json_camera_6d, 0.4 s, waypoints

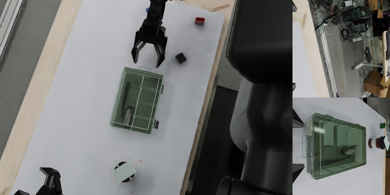R 2 -115 1119, -17 87 46, -97 -22 5, 64. L -306 230 886, -68 -30 67, 53 -83 17, 107. Camera 1103, 0 -23 -97
{"right": {"position": [0.002, -0.115, 1.119], "rotation": [-0.146, 0.439, -0.886, -0.975, -0.217, 0.053], "gripper": 0.064}, "left": {"position": [-0.306, 0.230, 0.886], "rotation": [-0.504, -0.478, -0.720, 0.535, -0.827, 0.175], "gripper": 0.107}}

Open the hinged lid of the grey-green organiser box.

{"right": {"position": [-0.001, -0.104, 1.130], "rotation": [-0.143, 0.439, -0.887, -0.975, -0.219, 0.049], "gripper": 0.064}, "left": {"position": [-0.306, 0.230, 0.886], "rotation": [-0.504, -0.478, -0.720, 0.535, -0.827, 0.175], "gripper": 0.107}}
